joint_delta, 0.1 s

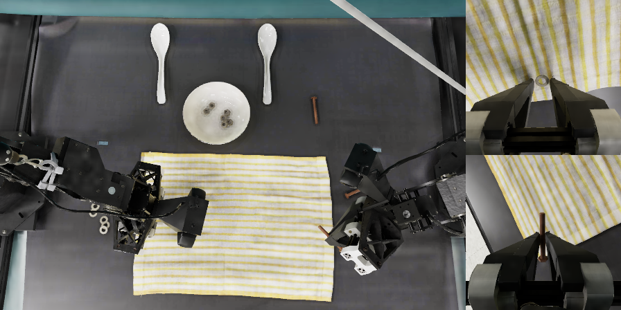R joints 18 -17 52 2 19 53, -105 -156 110, -19 56 -81, 74 -46 -49, 4. L joints -11 6 38 0 45 0, -59 172 13, 0 -1 -100, -98 19 0, 16. Camera -162 6 797, 27 1 -96, 2 -100 -1

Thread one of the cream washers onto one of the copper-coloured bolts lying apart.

R500500500500500500496 L500500500500500500484
